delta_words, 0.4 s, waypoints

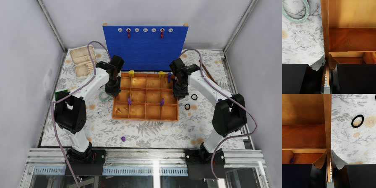R 200 860 467, 1 98 20, 100 0 -4, 5. L -141 858 482, 1 98 21, 100 0 -4, 5. Camera 981, 0 87 50, 100 0 0

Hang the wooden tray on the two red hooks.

R left 2 up 44 away 22 tipaway 20 close 5 L left 2 up 48 away 18 tipaway 20 close 5
